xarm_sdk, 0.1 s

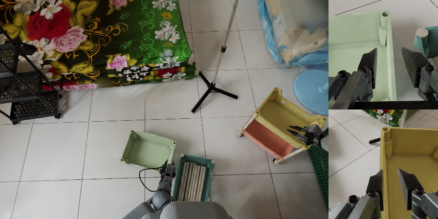R 471 -557 439, 60 56 -58, 74 -66 13, 21. L 381 42 146, 80 -15 -58, -27 -95 -12, 33. Camera 79 52 1532, 42 1 -91, -1 -100 -2
right.set_servo_cartesian([471.0, -557.3, 438.8, 167.5, -53.8, 58.5])
right.set_gripper_position(178)
left.set_servo_cartesian([380.8, 42.1, 146.5, -168.0, -53.3, -25.7])
left.set_gripper_position(273)

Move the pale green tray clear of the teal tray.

right.set_servo_cartesian([468.6, -558.7, 437.4, 167.7, -53.6, 58.3])
right.set_gripper_position(188)
left.set_servo_cartesian([383.8, 42.0, 148.4, -167.8, -53.4, -25.9])
left.set_gripper_position(267)
